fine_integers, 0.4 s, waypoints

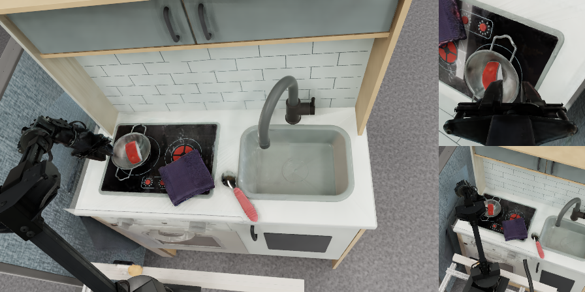R 304 176 127, 12 -33 -93, -33 88 -36, 26. Camera 8 -251 764, 44 22 -87, 13 -97 -19
30447,17603,12669,-5376,29810,-5490,2638

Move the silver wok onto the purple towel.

30651,17938,12369,-5369,29870,-5688,2596
